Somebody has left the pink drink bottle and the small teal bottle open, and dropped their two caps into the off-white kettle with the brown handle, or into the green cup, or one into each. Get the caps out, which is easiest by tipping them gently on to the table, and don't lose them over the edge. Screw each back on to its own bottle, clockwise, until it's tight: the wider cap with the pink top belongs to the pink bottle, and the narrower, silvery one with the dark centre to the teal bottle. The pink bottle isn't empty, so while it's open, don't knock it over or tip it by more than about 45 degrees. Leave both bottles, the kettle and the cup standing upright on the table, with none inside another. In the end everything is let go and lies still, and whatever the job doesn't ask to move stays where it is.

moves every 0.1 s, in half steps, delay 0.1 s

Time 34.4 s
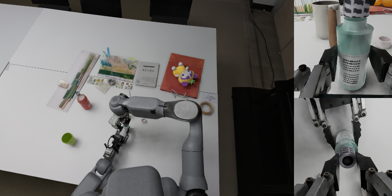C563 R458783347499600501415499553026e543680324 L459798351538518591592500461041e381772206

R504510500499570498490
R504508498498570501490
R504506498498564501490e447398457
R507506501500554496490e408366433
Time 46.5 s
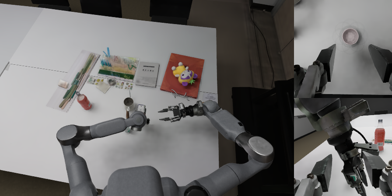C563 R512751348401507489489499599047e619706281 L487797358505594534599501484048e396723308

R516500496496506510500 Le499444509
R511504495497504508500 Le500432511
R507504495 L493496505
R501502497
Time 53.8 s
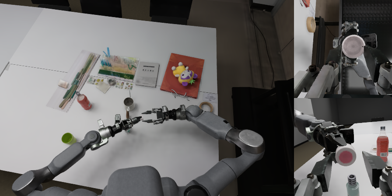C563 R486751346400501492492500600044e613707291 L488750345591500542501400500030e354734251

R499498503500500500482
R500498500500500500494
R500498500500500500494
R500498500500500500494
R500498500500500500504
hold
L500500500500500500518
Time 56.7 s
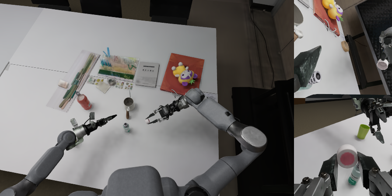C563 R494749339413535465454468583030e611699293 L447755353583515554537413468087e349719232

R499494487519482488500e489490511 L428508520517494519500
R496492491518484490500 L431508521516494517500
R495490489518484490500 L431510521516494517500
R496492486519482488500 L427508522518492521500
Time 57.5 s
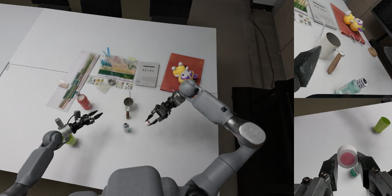C563 R494747335430558459431460561030e606693298 L421758361574521564560436452087e348714228

R497492488518482490500 L430510519516492517500
R499494487519480488500 L427516518515494520500
R497494488517482488500 L431516516514494518500
R497494488518482490500 L429514517514492518500
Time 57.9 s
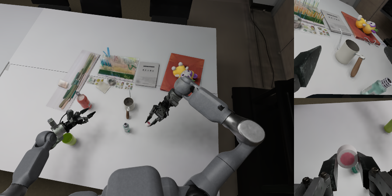C563 R494746334440568459421459546030e603689300 L408759365568522570570451448087e348714227

R500494489517480488500e479460507 L426516516515492520500
R497492488515482489500e476456506 L430516515514494518500
R500496489517482488500 L431516516514494518500
R504500490519480488500 L427518518517492519500
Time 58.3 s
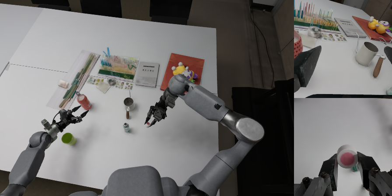C563 R494744332450577460414460531030e600682301 L394761369562521575577467446087e348714226

R500498489517482488500 L435516515514494518500
R498494490517482488500 L435520515514494518500e501520502
R500494489517480488500e474456500 L430516519517494519500e502524506
R500494489515480489500e475454498 L433514516513492516500
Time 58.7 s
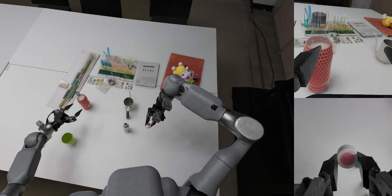C563 R495744330461585465408464515030e597678302 L381762373556520580583485445087e349716228

R503498492516482487500 L451520527512494512500
R504500494517484488500 L473528538509496511500
R501498491513484490500 L483528538508496508500
R499498494510488493500 L481516528507496506500
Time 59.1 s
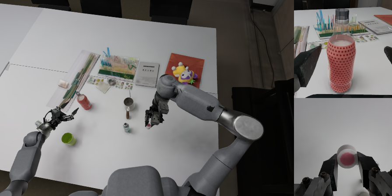C563 R495743329472591471404471501030e593670301 L374767379552518583585497447087e349721231

R501498493516482491500e477460492 L488510514
R502496490521474487500e473448488 L493504503
R504494490525472483500
R504496490525472483500
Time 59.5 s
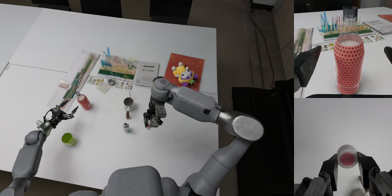C563 R496742328482596479404478484030e589664300 L372768382551517584586500448087e350724234

R503496488525472483500
R502496488526470485500e472450479
R502502490517478488500e476456480
R506512493511488491500
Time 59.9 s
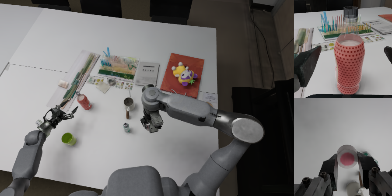C563 R496741327494600494407493463030e585657298 L372768382551517585586500449087e350724234

R505518496508490492500
R503518492508490492500
R499514494507492495500e487480490
R498508494e491482489
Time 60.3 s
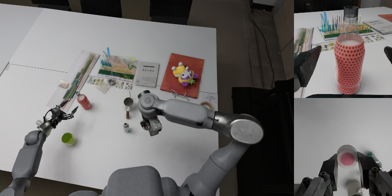C563 R496743326499600501410500457030e583654297 L372768382551517585586500449087e350724234

R504504498
R502504499
R502502499
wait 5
L513518521
L526536541
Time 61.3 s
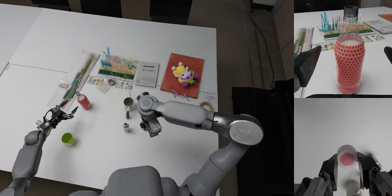C563 R497744326500600502410501456030e581652296 L372769382550517585586501449087e350724234

L526526535
L519524535
Re496488491 L520530546
Re495486489 L523524534
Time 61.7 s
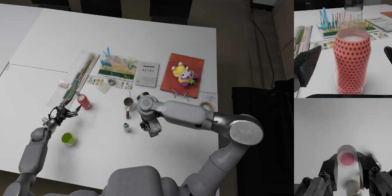C563 R496744325500600501410501456030e581652296 L376775389551517585586501449087e351731240

L519524533
L520532546
L526526535
L505506513500500500466
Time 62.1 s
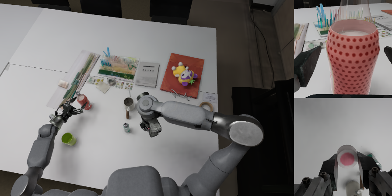C563 R497744326500600502410501456030e581651295 L381782396551517584585500448087e354737247

L493494505500498500466
L499494503500500500473
L501496502500500500487
L501496502500500500487
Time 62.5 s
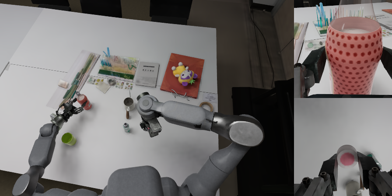C563 R497744326500600502410501456030e581651295 L381782397551518584586500448067e355737248

L501496502500500500487
L501496502
L501496502
L507482495500502500490
L512468488500504500490
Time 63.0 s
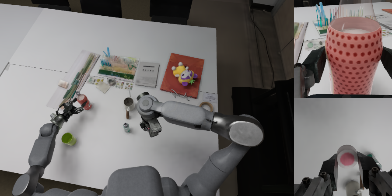C563 R497744326500600502410501456030e581651295 L381782397551518584586500448067e355737248

L531470470500510500490e492490475
L548482454500514500490e491492469
L554494444499516498490
L536494463499512498490
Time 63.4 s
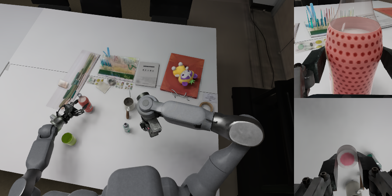C563 R497744326500600502410501456030e581650294 L387779390556520580582500442067e353735243

Re497492493 L535490465499510498490
Re497492493 L541492454500510500490
L554494442500514500490
L538496462499510498490
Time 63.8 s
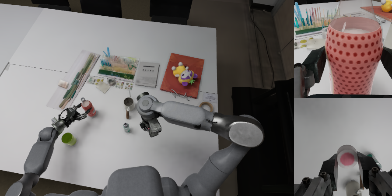C563 R497744326500600502410501456030e580650294 L395779381562521575577499436067e351731239

L539496464499508498490
L543496453498508501490
L556498442498510501490
L541496463500508500490
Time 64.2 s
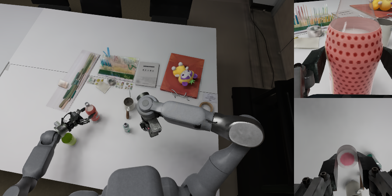C563 R497744326500600502410501456030e580650294 L403779372566522571573499432067e350727234

L541498463499506498490
L546496454500506500490
L558498443498510501490
L543498462500508500490
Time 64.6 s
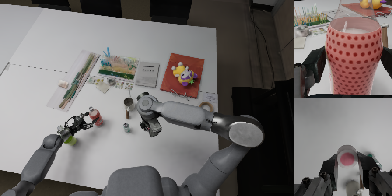C563 R497744326500600502410501456030e580650294 L411779364569523568570499429067e349723230

L541498463500506500490
L547498456500506500490
L562496445498508501490
L543498464
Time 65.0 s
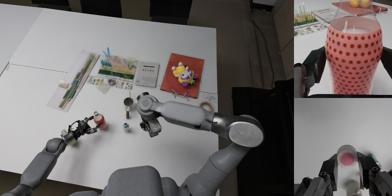C563 R497744326500600502410501456030e580649294 L419779355572524565567499426067e349718227

L543496464499506498490
L549498457
L562498447500506500490
L545498463500506500490
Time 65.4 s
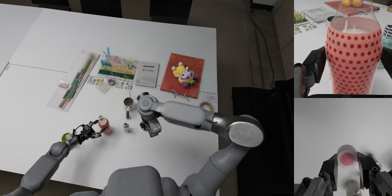C563 R497744326500600502410501456030e580649294 L428779348573525563565499424067e349715224

L547496467499506498490
L552498463
L568498451499506498490
L549496466499506498490
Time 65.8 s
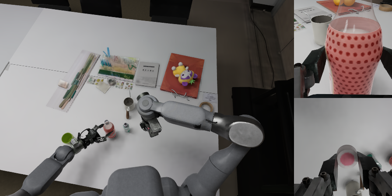C563 R497744326500600502410501456030e580649294 L437779341575526561563499423067e349712223

L548494471500506500490
L554498468
L573496456501506497490
L551498467498506496490
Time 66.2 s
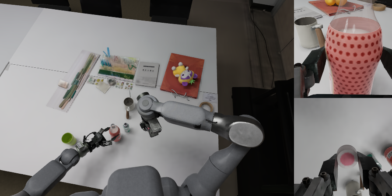C563 R497744326500600502410501456030e580649294 L447779335576526559561500421067e349712223

L552496474
L561498476501504497490
L581494465503506497490
L553496477
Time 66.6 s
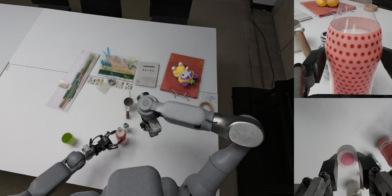C563 R497744326500600502410501456030e580649294 L457779330578526557559500420067e349715224

L555494481500504496490e504540500
L565498483501504497490e507558506
L580490479502506495490
L553490486500504496490
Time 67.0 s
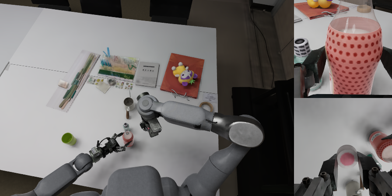C563 R497744326500600502410501456030e580649294 L469780326579525556558500418067e350723225

L554490494502504495490
L567496500503504497490
L582492498504504494490
L553490497502504495490
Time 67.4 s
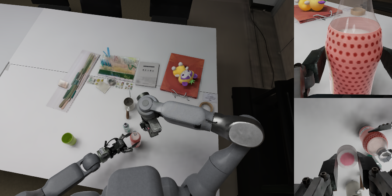C563 R497744326500600502410501456030e580649294 L481780325581524554556500417067e352734229

L553490501502504495490
L561492511505504496490
L567492510504504494490
L550496511502502495490e533562516
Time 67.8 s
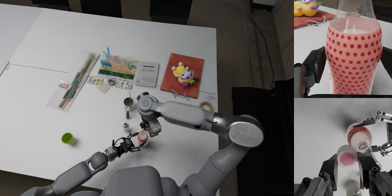C563 R497744326500600502410501456030e580650294 L492779326583521552554500416067e357746233

R500512500 L540500507e530552509
R500522500 L533502506503502497490
R502526495 L527504506
R502520495 L521504504
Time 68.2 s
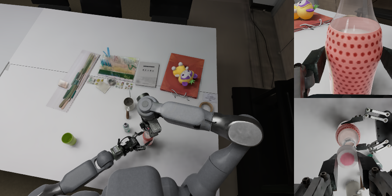C563 R496746326500600502410501456030e580650295 L500780328583519552553500415067e362755236

R503516497 L512502502
R501516497 L505500502
R501518497 L504500500
R503518497 L506500498
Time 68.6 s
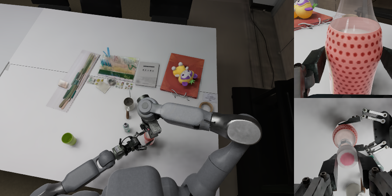C563 R496749326500600502410501456030e580652296 L501782328583519552553501415067e363757237

R502518495 L506500498
R500514496 L504500498
R501508497 L506498498
R502504499 L506498498
